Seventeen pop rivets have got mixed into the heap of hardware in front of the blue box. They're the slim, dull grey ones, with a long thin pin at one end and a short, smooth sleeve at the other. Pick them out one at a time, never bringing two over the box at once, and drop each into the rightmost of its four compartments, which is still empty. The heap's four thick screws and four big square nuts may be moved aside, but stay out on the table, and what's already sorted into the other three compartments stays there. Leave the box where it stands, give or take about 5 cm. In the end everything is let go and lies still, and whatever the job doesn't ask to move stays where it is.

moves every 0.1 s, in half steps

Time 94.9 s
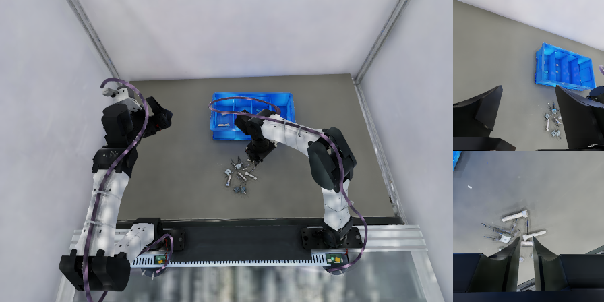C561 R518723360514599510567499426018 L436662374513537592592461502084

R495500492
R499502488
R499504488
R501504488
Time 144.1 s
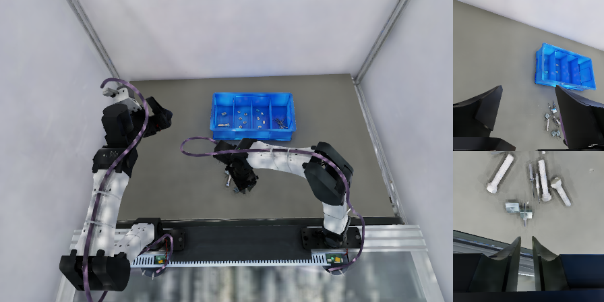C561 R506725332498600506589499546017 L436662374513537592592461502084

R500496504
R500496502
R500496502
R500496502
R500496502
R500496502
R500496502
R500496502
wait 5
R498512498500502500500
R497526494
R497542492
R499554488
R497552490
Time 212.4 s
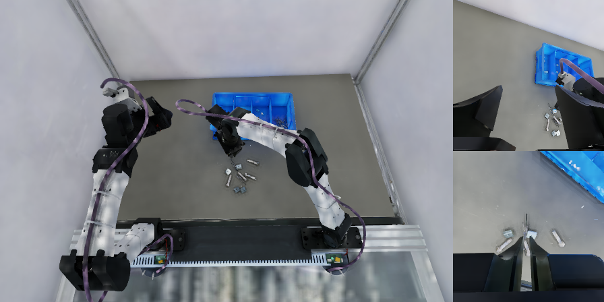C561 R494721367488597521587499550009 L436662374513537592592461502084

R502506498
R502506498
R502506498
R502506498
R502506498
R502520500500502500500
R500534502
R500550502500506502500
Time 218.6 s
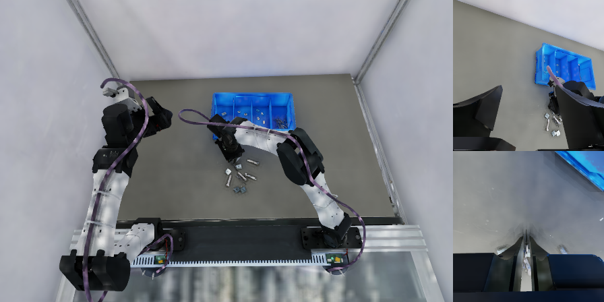C561 R494734367490597520588499547007 L436662374513537592592461502084

R500502500500500500491
R498502498
R498502498
R498502498
R498502498
R498502498
R498502498
R498502496
R498502496
R498502498
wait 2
R498492498
R498482498
R498456498496500500496
R498430498494500499496
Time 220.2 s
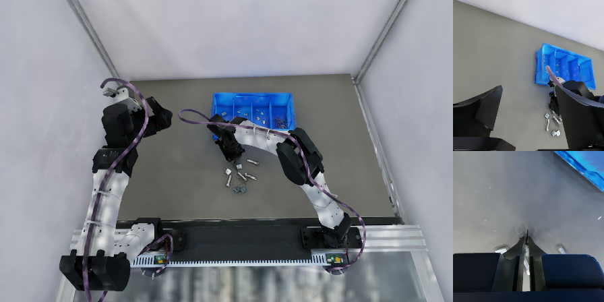C561 R494734367492598519588498547004 L436662374513537592592461502084

R496410498
R496398496496500502496
R503416492
R507434487494500501496
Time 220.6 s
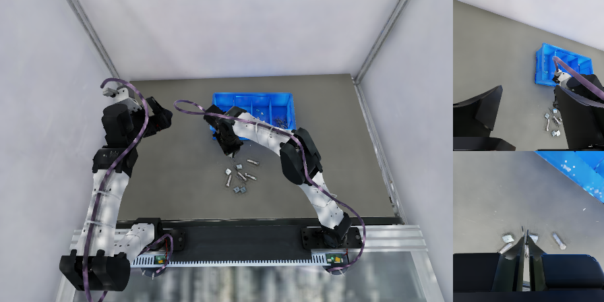C561 R493724368492598519588498547004 L436662374513537592592461502084

R505456487494500501496
R503466490
R499474492
R497478494
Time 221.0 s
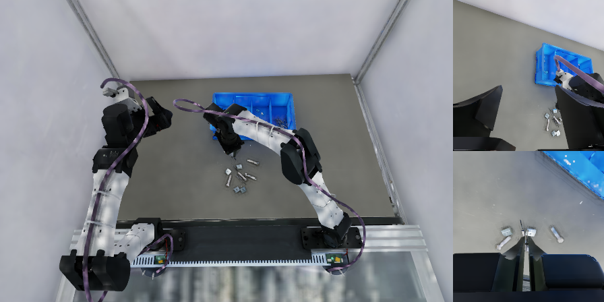C561 R495721367495598517588496548004 L436662374513537592592461502084

R496476496499500506496
R494476499501500508496
R492476499501500508496
R494478501503500506496
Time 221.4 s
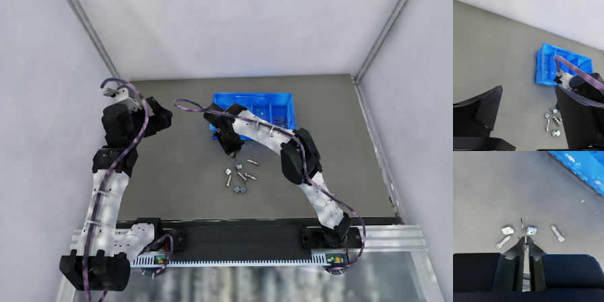C561 R494721366494599515588498548004 L436662374513537592592461502084

R494478503503500506496
R496480502
R496482502
R498484502
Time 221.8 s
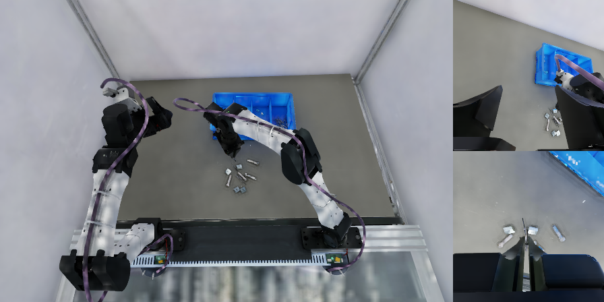C561 R494721366493599515588499548004 L436662374513537592592461502084

R498484502
R500486502
R500490502
hold
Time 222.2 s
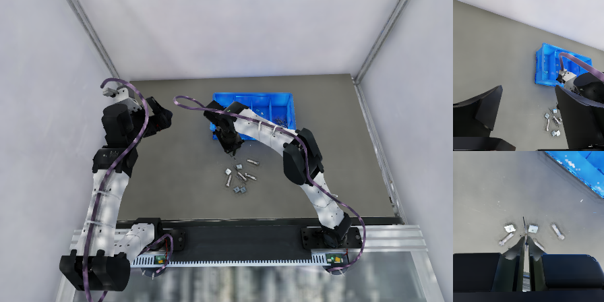C561 R494718367492598517588500548004 L436662374513537592592461502084

hold
R500506500
R500506500
R500506500
R500506500
R500506500
R500506500
R500504500
R500504500
R516498502
R531492505502502500496
R572474513504504502496
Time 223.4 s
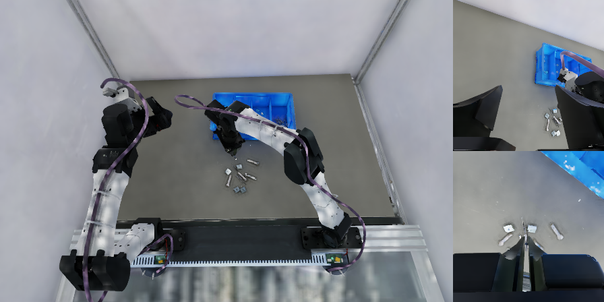C561 R496718367492598516589499546004 L436662374513537592592461502084

R606458517508506503496
R628438531515506509496
R631430545521504512496
R628440557523502512496
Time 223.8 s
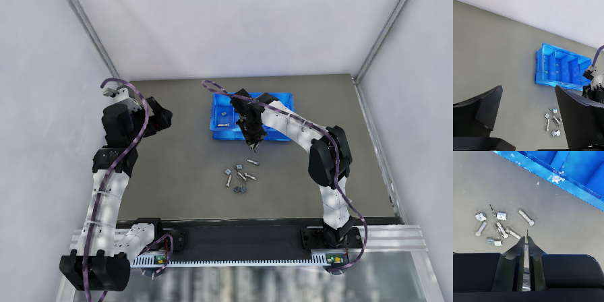C561 R514710370492598521592499540004 L436662374513537592592461502084

R623456564521500508496
R615476581517498506496
R606488594517498506496
R590500611517496506496
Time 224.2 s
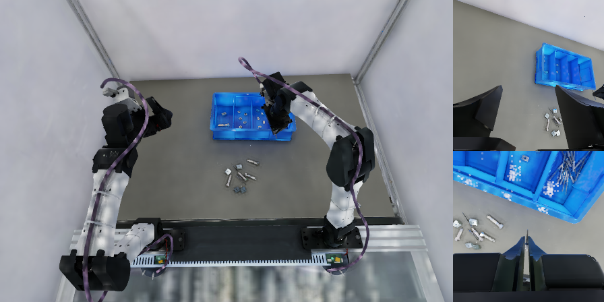C561 R534703382490595530594500533004 L436662374513537592592461502084

R573502627519496506496
R545522644521494508496
R529554650519496506496
R510596614513494505496
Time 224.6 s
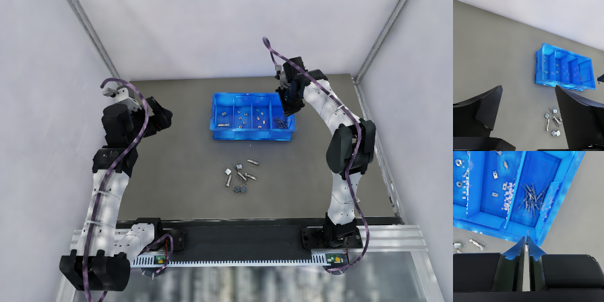C561 R548704403489591540596499527004 L436662374513537592592461502084

R496616581508492503496
R489600547508492503496
R487582527506492503496
R488558519504492502496
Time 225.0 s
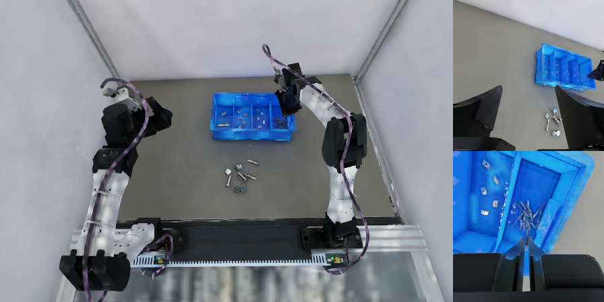C561 R548715410489590542596499528004 L436662374513537592592461502084

R489542515504492502496
R491536511502492502496
R493536507500494500496
R492536503498494500496
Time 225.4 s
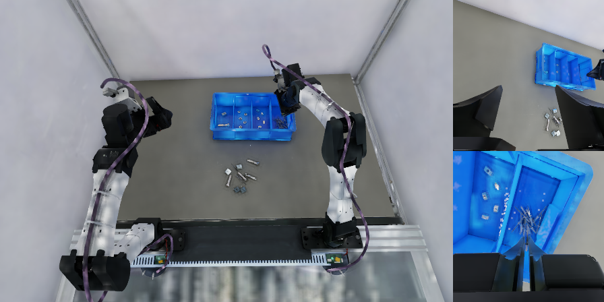C561 R548715411488589544596499528004 L436662374513537592592461502084

R492538499496494500496
R496534498496494500496
R498526496
R498510500
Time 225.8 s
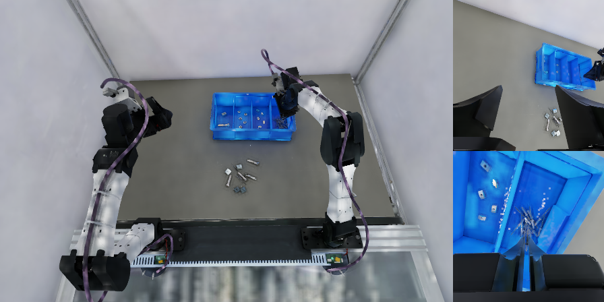C561 R547720411487590542595500531004 L436662374513537592592461502084

hold
R498494504
R500494502
R500494502
R500496500
R500494500
R500496500
R502496500
R500496500
R500496500
R500496500
R500496500
R500496500
R500496500
R502496500
R502496500
R500496500500502500514
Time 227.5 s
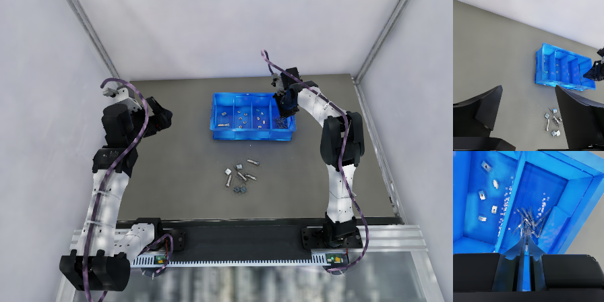C561 R547720411486590542595500531004 L436662374513537592592461502084

R500496500500500500507
R500496500500502500506
hold
hold
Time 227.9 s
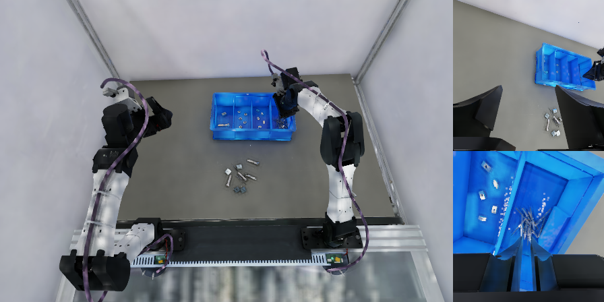C561 R547720411486590542595500531011 L436662374513537592592461502084

hold
hold
R500478500
R498462500
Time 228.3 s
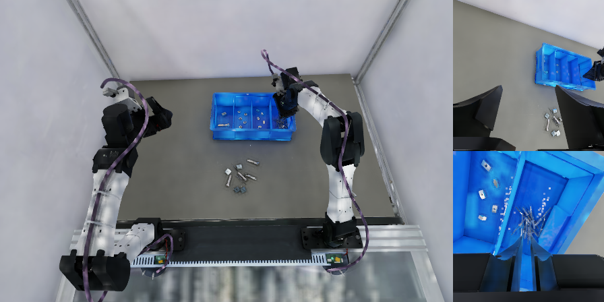C561 R547720411486590542595500531011 L436662374513537592592461502084

R482422486500496498500
R467396469496492498500
R431410431489486495500
R397434398487480493500
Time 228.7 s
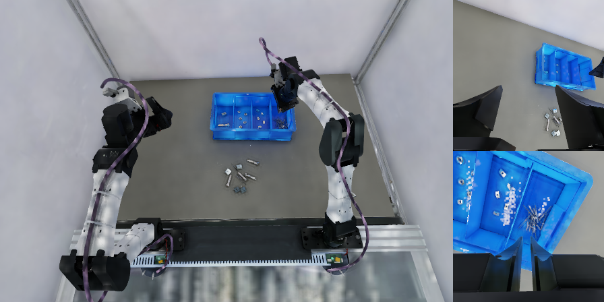C561 R544709411485590542595500532011 L436662374513537592592461502084

R378476368481478492500
R375502360481478490500
R387526363481482490500
R398540370481486488500
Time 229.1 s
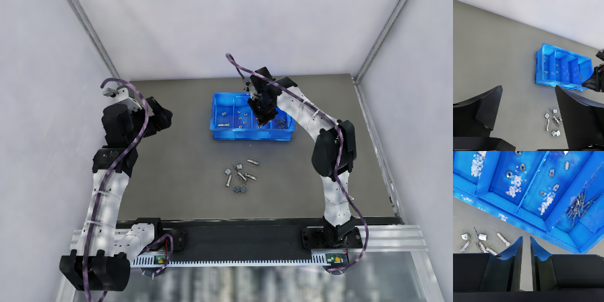C561 R520706390482593532588501547011 L436662374513537592592461502084

R401550377483488488500
R399552382487488487500
R400566386487486487500
R404584389486486485500
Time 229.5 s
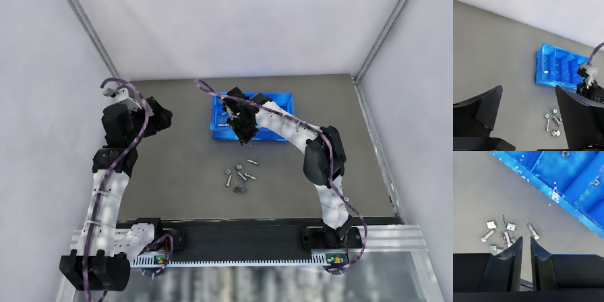C561 R502710373482595525583501555011 L436662374513537592592461502084

R427588413487492487500
R451592435489496487500
R480572464493502489500
R497548486497504492500
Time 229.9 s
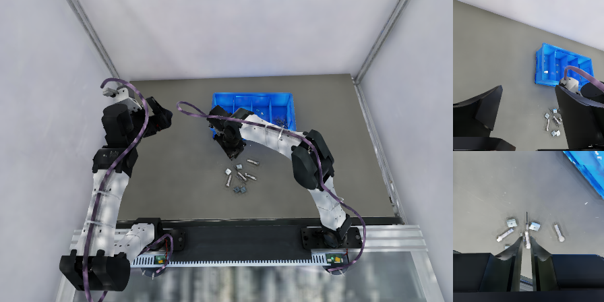C561 R494718363484597519581502558011 L436662374513537592592461502084

R502534496499504494500
R504532496499502492500
R505532493499500492500
R505532493499500492500
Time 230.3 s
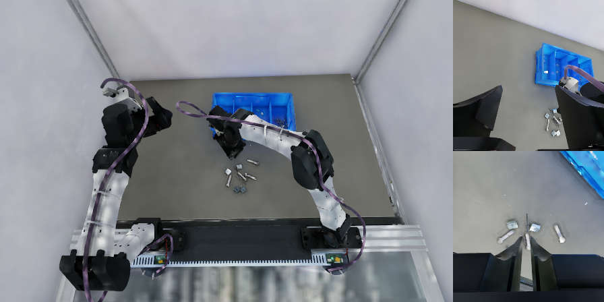C561 R494718363484597520582502557011 L436662374513537592592461502084

R505532493499498492500
R503524494497498494500
R499514494
hold
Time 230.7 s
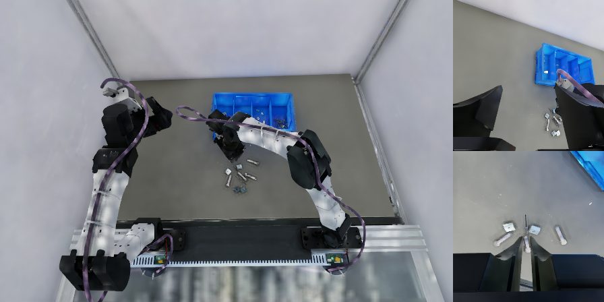C561 R494722362487597519582499557011 L436662374513537592592461502084

R498496500
R500496500
R500496500
R500496500
R500496500
R500496500
R500496500
R500496500
R500496500
R500496500
R500496500
R500496500
R500496500
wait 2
R500514498
R500532496500496500500
R500552496
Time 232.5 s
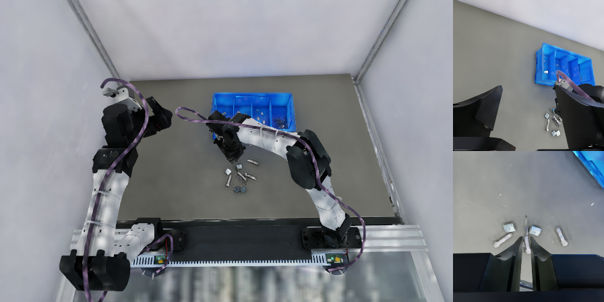C561 R494723362487597519582499558011 L436662374513537592592461502084

R498564498
R494556501
R490546505
R490538505
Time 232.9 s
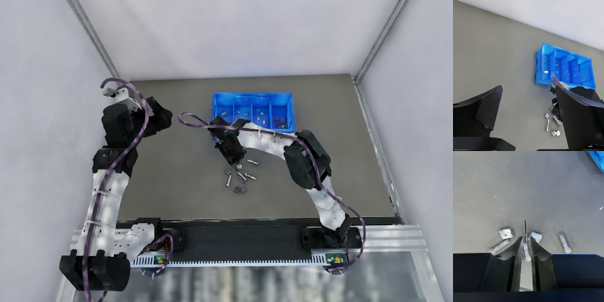C561 R495729361487597519581499558011 L436662374513537592592461502084

R492534503
R496532500
R500532498
R500532496
